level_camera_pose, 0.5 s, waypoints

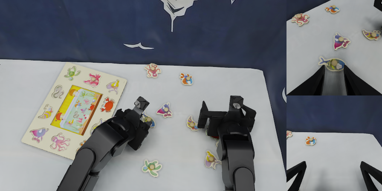R 226 684 333, 3 39 92, 100 0 -3, 99. L 3 709 297, 51 65 57, 74 0 -67, 34. Camera 747, 0 88 47, 100 0 0
R556671333503539592600500497099 L501677324551565557574500433034

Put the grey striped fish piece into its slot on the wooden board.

L504681327551565557574500433035
